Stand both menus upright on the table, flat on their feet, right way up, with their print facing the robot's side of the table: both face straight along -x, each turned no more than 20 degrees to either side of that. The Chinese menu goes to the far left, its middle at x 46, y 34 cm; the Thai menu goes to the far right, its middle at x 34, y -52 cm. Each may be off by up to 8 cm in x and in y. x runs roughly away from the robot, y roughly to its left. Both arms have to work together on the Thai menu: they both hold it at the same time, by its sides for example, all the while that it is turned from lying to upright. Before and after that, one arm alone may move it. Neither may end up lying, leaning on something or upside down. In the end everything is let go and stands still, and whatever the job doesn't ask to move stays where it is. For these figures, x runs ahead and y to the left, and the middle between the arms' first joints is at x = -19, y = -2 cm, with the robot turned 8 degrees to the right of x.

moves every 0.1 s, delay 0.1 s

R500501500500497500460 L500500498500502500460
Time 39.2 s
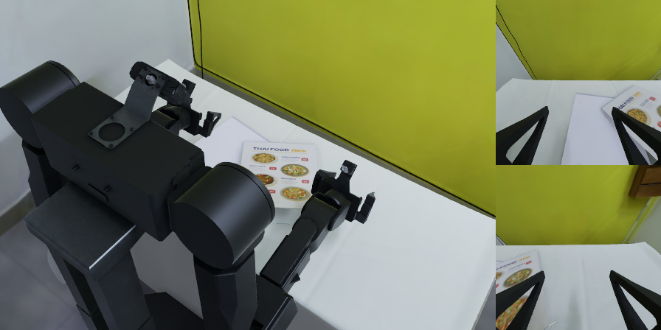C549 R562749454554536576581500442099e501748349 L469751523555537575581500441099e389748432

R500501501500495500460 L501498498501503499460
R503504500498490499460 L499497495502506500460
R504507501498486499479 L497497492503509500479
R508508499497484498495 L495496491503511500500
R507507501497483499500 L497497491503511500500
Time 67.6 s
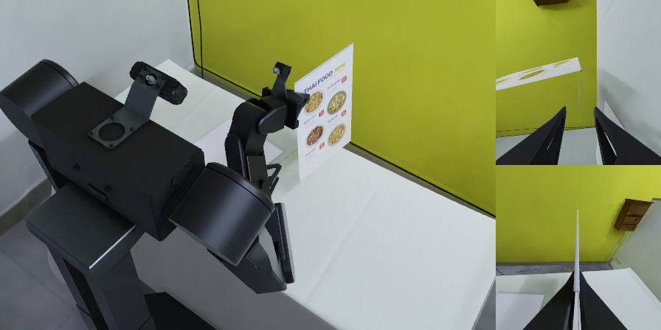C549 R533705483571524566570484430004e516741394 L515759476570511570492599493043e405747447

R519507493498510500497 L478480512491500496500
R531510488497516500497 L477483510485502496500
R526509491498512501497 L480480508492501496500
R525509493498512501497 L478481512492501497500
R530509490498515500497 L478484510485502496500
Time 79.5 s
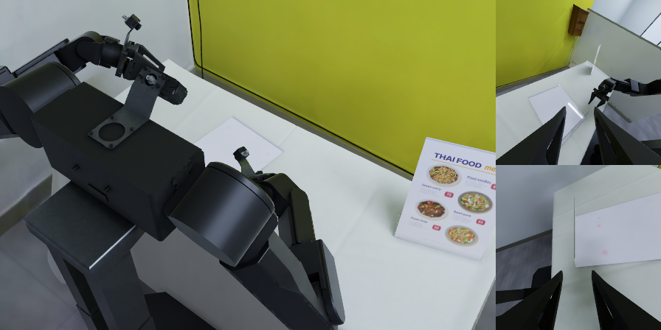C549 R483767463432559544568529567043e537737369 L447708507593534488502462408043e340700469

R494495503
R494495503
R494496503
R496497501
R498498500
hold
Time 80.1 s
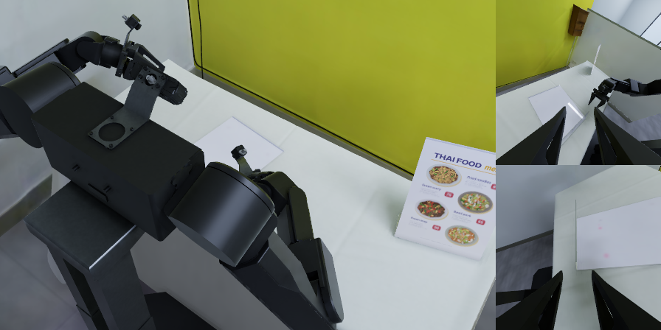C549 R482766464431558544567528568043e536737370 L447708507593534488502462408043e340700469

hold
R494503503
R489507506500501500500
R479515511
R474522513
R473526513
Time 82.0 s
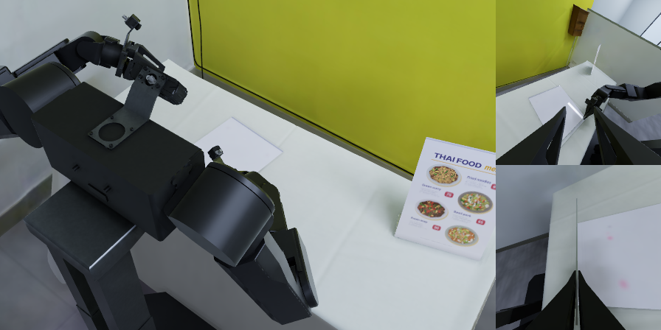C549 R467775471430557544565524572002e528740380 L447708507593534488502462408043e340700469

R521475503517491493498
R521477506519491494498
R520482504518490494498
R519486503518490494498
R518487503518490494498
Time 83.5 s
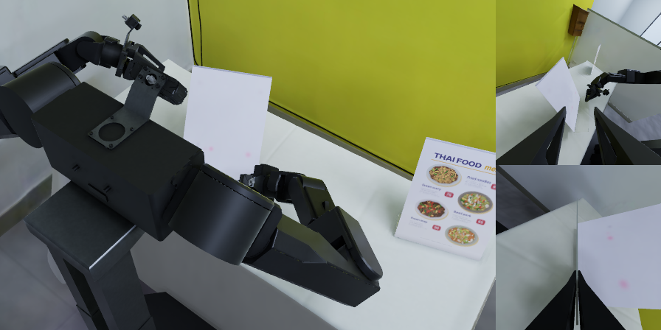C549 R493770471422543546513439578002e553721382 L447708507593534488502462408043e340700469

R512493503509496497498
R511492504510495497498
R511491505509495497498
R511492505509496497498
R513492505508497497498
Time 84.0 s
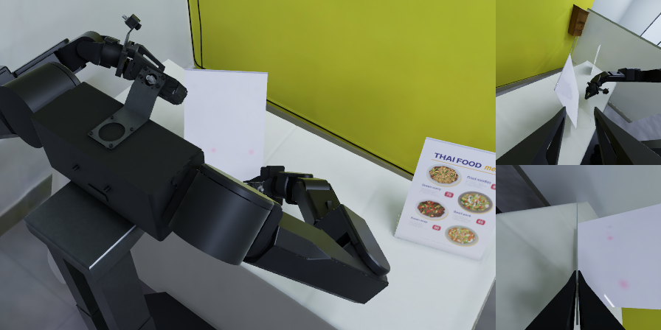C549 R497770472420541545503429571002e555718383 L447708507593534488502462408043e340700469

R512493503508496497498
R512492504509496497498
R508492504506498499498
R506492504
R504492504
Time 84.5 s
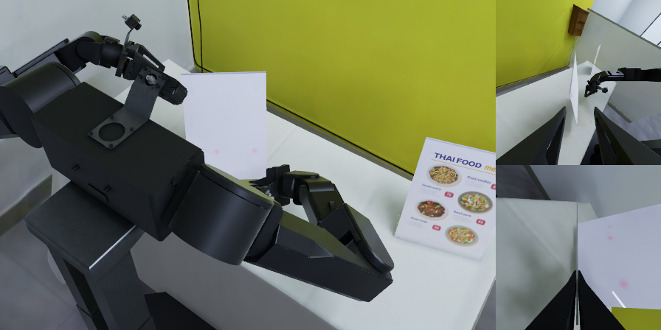C549 R500770472420540544498424565002e557717383 L447708507593534488502462408043e340700469

R503491504
R503490504
R503490504
R502491504
R499493502
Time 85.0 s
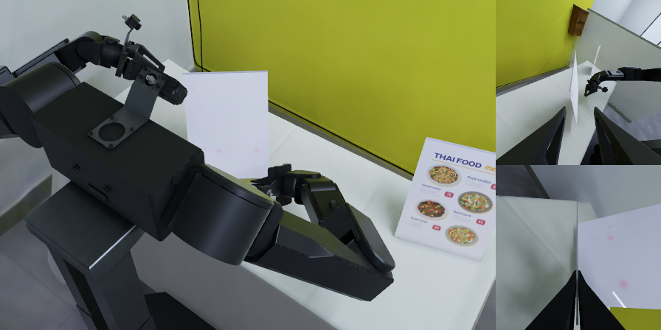C549 R501769472420540544497424564002e557717383 L447708507593534488502462408043e340700469

R498495502
R499497501
R501498501
R501498501
hold
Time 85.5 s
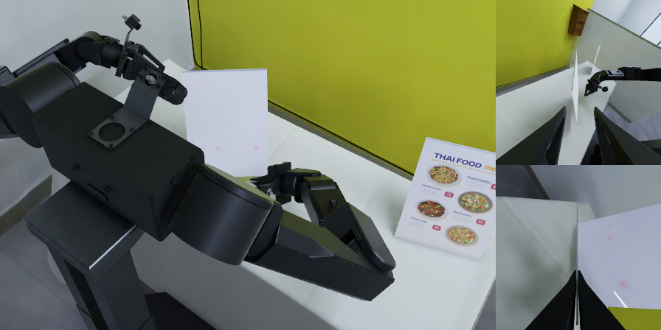C549 R501768473420539545497423564002e557716383 L447708507593534488502462408043e340700470

hold
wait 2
L505504501
L510508503500501499500
L519513504499502498500
L526517506497502497500
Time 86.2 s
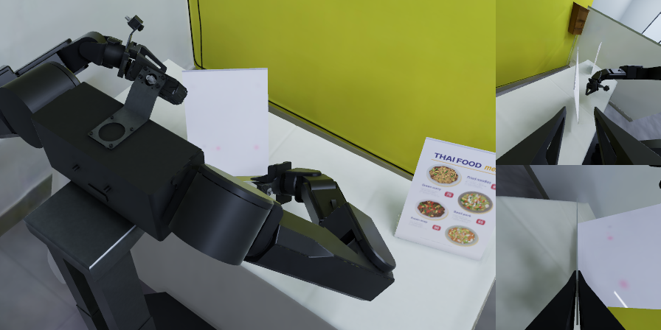C549 R501768473420539545497423563002e557716383 L450710509593534488502463407043e343702471

L532517500497502498500
L533514498
L533509493
L532508493
L525506493499501498491
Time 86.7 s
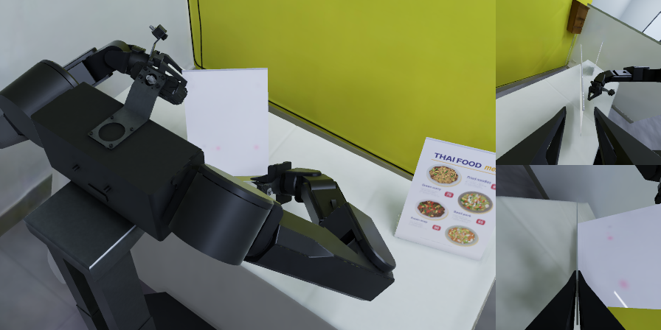C549 R501768473420539545498423563002e557716383 L464717508593534486500461408043e353711475

L518503495499501498491
L510501498499500499461
L507500499500500499466
L505499498500500498481
L504499498
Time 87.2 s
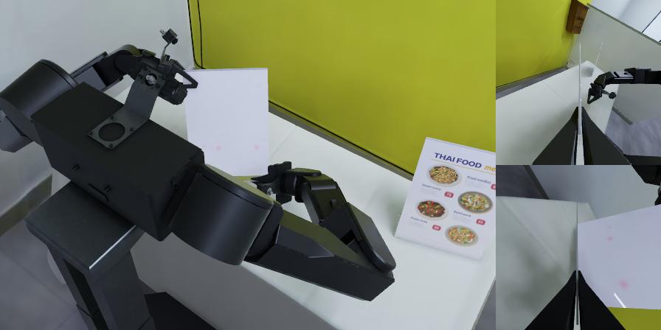C549 R501768473420539545498423563002e557716383 L467718507593533485499461408004e357714476

L504500498
L504500498
R499500500500500500529 L503499499
R498500500500500500529 L502499499
R499502500499500499521 L502498499
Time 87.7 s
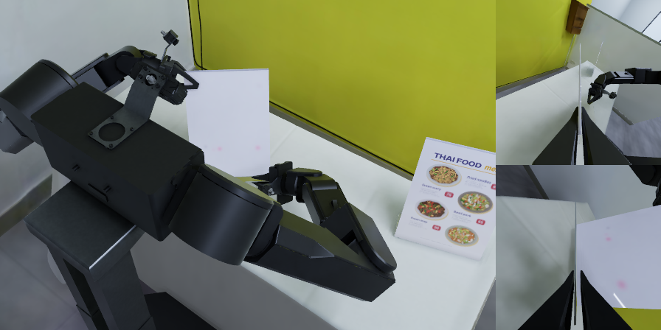C549 R501766473419538545498422562026e557716383 L468719508593533486500460409004e357715476

R501506499 L501496498
R501506499 L501496499
R501505499 L501497499
R501503500 L500497499
R509499495499500500515 L500497499
R516495491499500500515 L500497499
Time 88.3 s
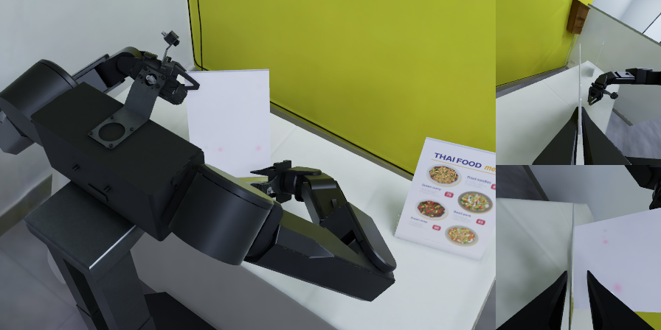C549 R501766473419538545498422563035e558715381 L468719508593533486500460408004e358715476

R527491486500501499508 L500498500
R535488481
R530487483
R526483484 L498498503501498501497
R524479482 L496498505502496502497
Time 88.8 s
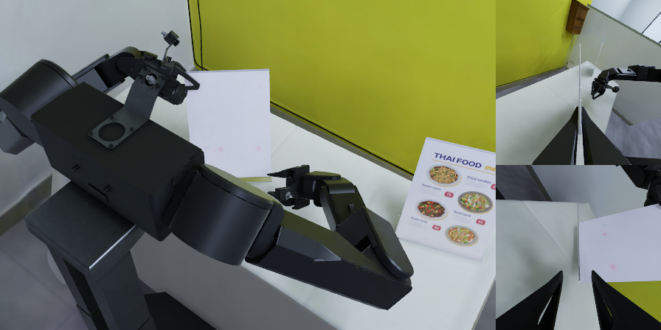C549 R513762465420539545498423564043e564710374 L468719508594532486501460409004e357715475

R522481482 L495498503502497502497
R523481480 L490498507504492504497
R520479478 L485499513506487507497
R516482482 L482496515508485508497
R513487488 L485493514509485508497
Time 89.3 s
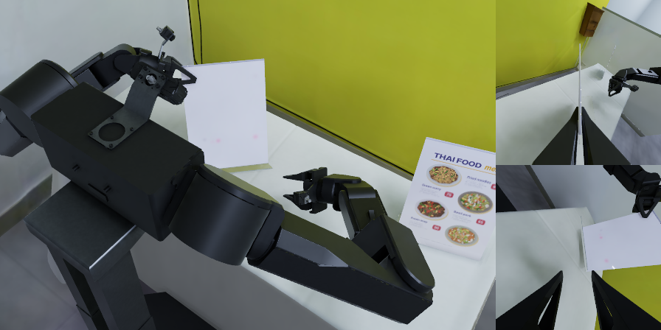C549 R523755456420540545497423564043e568703366 L464717514592540506521467408004e355715473

R505492495 L488493513508485507497
R501494498 L490494512508485507497
R502496499 L492496513508485507497
R502496499 L494497513507485507497
R502496499 L499499512506486506497
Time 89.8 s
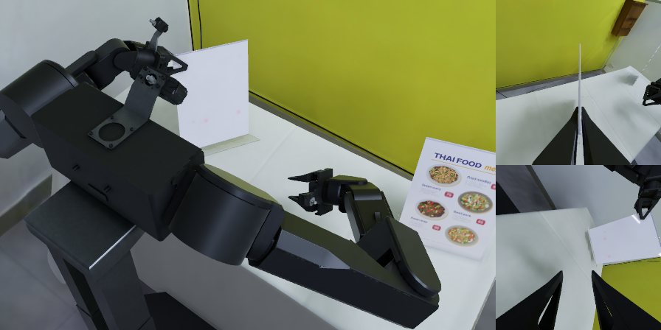C549 R523753455420539545497423563043e569701363 L458715524578548539552484416004e355716472

R502497499 L503497512507486505497
R501499499 L505496513507486505497
R501499500 L505497512506485505497
L506498512505485505497
L508498511505485504497
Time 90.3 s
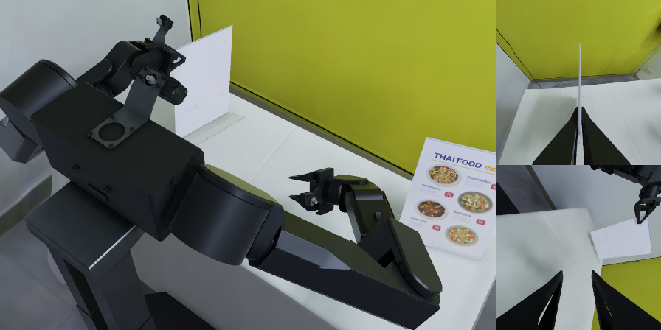C549 R524753455420539545498422563043e569701363 L457716532556551565576499435004e364721474

L508499513505485505497
L508501515503484505497
L506504517503483505497
L507504517503483505497
L506505516502482505497
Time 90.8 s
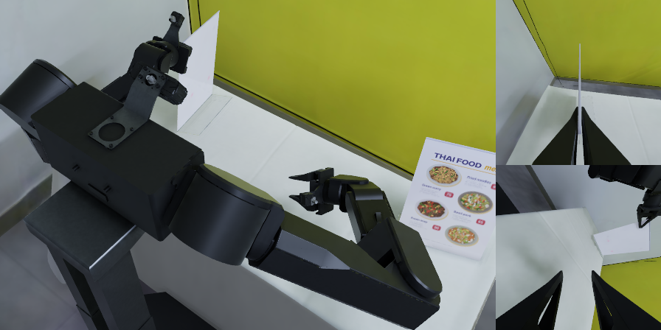C549 R524753455420539545498422563043e569701363 L458715539528548583592510462004e381727479

L507505517502483505497
L506504517502483505497
L504504517502482505497
L503504517501481505497
L503504516501481504497e545509494
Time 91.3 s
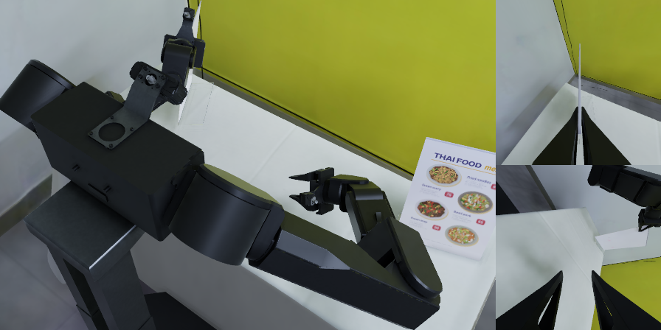C549 R524753455420539545498422563043e569701363 L458716547496546589598518495004e399730480

L503503516501481504497e548510489
L500505515499480502497
L498503517499481503497
L495500519501480504497e543498495
L494500519501480504497e547497491
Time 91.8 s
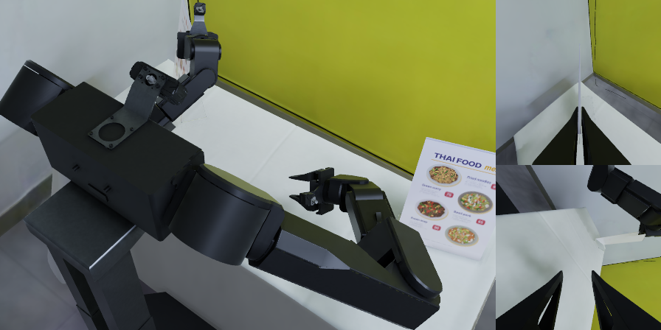C549 R524753455420539545498422563043e569701363 L456714554463540584593523530004e420732478

L500508515497481501497
L498507516499481504497
L493504520500481505497e538481506
L491504522499481505497e539477507
L498511517497481501497
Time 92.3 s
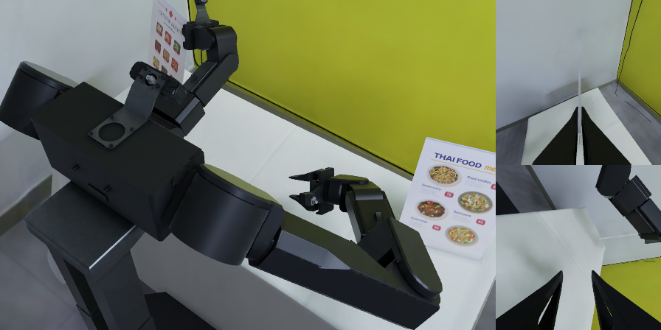C549 R524753455420539545498422563043e569701363 L452716562436539566576522561004e438726479

L501516515497487504497
L498517513497492505497
L495516509499494505497e513484507
L493510509500494505497e512485506
L499506505498496501497
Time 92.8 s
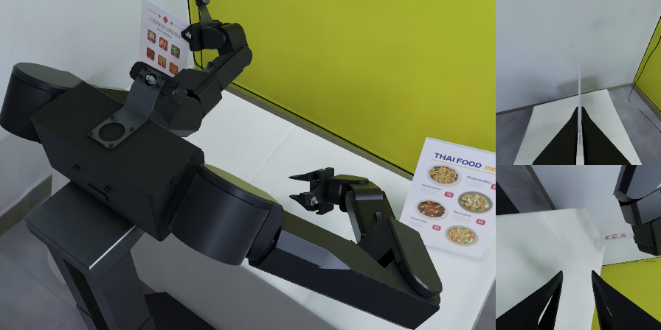C549 R524753455420539545498422563043e569701363 L450724566424539552563524574004e447717484

L507502503499501503497
L503503501
L502503502
L502503502
L501505502
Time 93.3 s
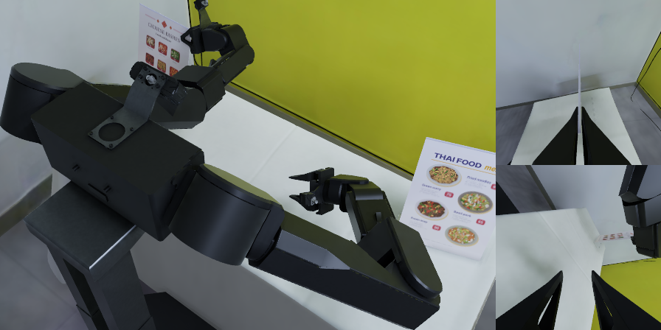C549 R524753455420539545498422563043e569701363 L452726567424538552563525574004e449714485

L500505501
L498503501
L497503500
L497503500
L497504500
L497504500
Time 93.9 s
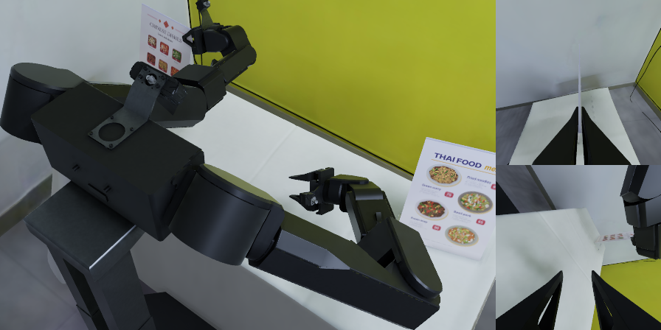C549 R524753455420539545498422563043e569701363 L452726567424538553563525573004e449713486

L497503500
L497503501
L497502501
L497502501
L497502500
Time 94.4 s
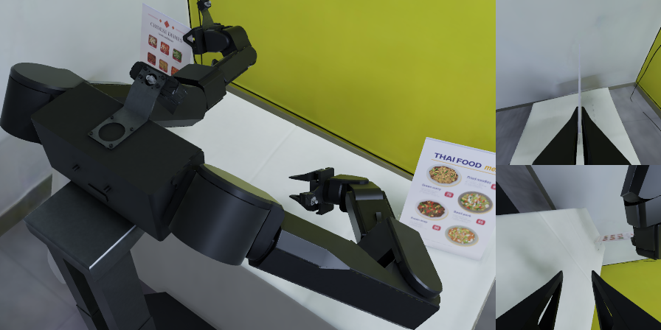C549 R524753455420539545498422563043e569701363 L453726567424537553563526573004e449713486

L497502500
L497502500
L498502500
L499502500
L499502499
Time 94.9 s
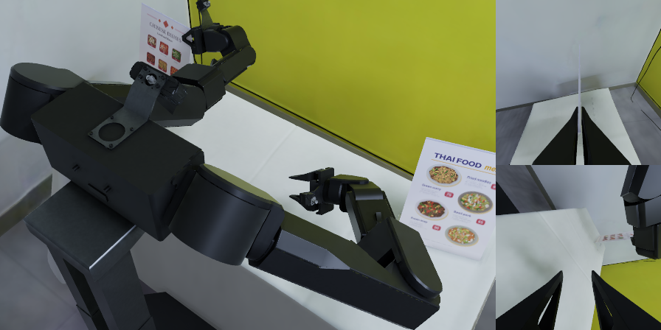C549 R524753455420539545498422563043e569701363 L452726567423537553563526573004e449713486

L499502499
L499501499500500500527
L500501499500500500527
L500500499500500500521
L503496501
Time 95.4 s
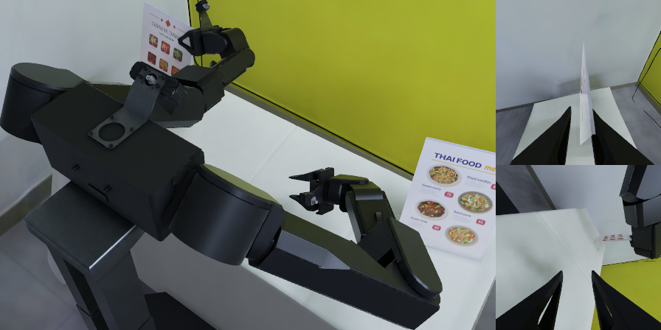C549 R524753455420539545498422563043e569701363 L451728567423537552563527573030e448714486

L503495501
L503496501
L503497500
L504491501501500499514
L505486502501500499514
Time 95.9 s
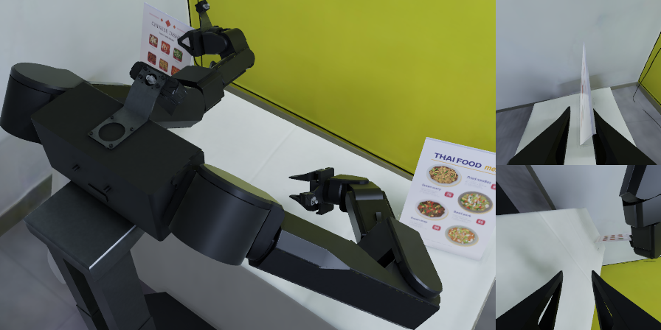C549 R524753455420539545498422563043e569701363 L451727567423536552562527573036e449713486

L508473504501500499508
L511463505
L505461501501505497500
L498462497501509497500e508521474
L486475488504508497500e501531469
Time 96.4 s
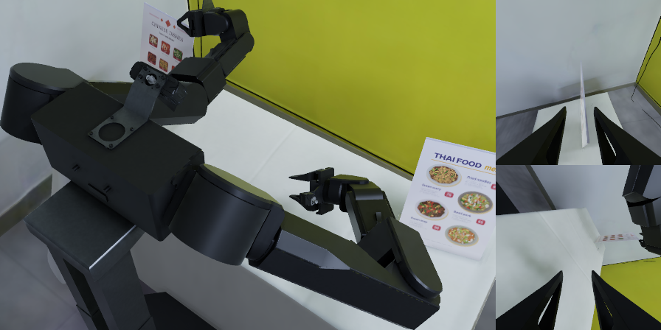C549 R524753455420539545498422563043e569701363 L452710570426535558567529568043e450714484

L483491485501507497500
L484495488501506498500
L488492491503505498500
L495492495503503499500
L495494495502503500500
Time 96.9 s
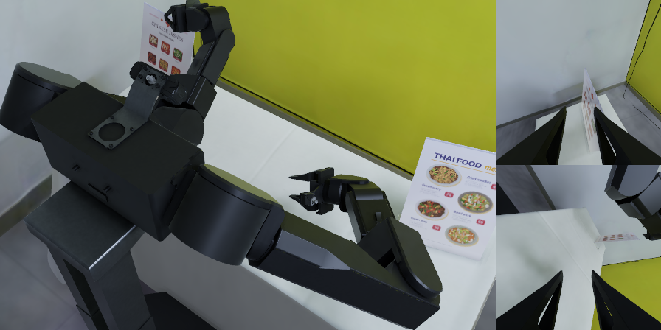C549 R524753455420539545498422563043e569701363 L445706566434537565574525562043e447724476

L496499496500504501500
L493499494500503500500
L493498496500503500500
L492496496501503500500
L492497497501503501500e486508500
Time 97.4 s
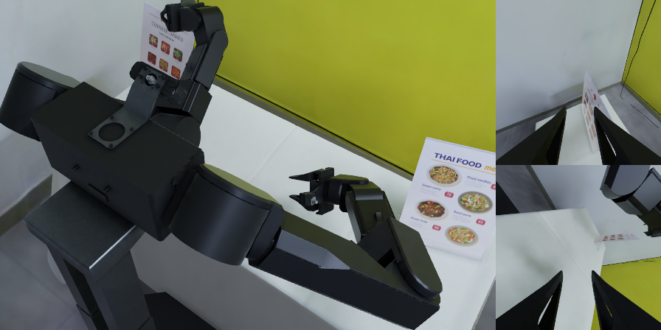C549 R524753455420539545498422563043e569701363 L444705565438538569579526556043e445727474

L494499497e488506501
L496499499
hold
L501502500
hold
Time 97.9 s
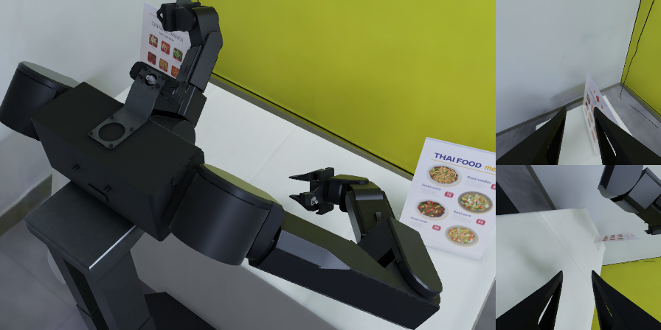C549 R524753455420539545498422563043e569701363 L442704564439537570579525556043e442728474

L500502500
L499502500
hold
hold
hold
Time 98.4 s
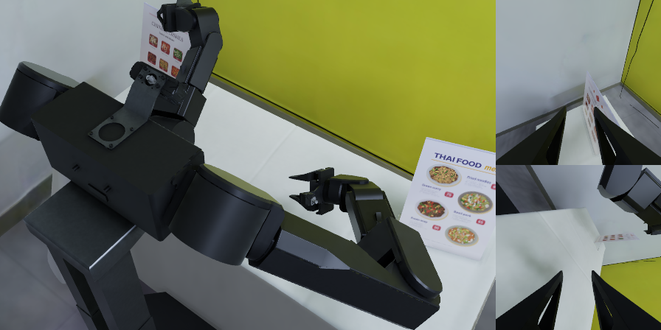C549 R524753455420539545498422563043e569701363 L442705564439537570579526556043e442728474

hold
hold
hold
hold
hold
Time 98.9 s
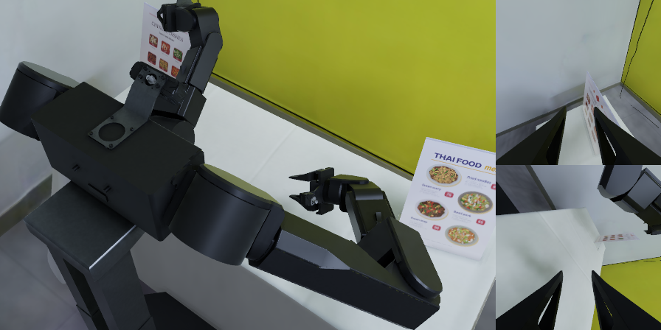C549 R524753455420539545498422563043e569701363 L442705564439537570579526556043e442728474

hold
hold
hold
hold
hold
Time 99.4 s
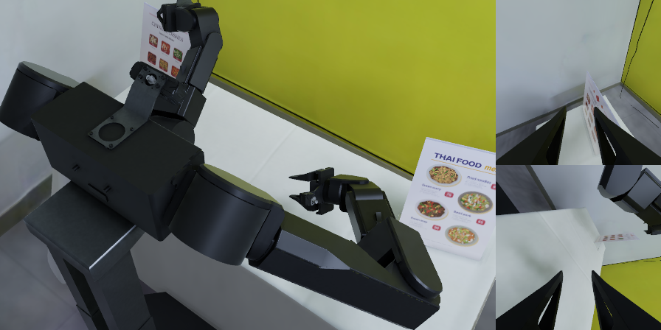C549 R524753455420539545498422563043e569701363 L442705564439537570579526556043e442728474

done
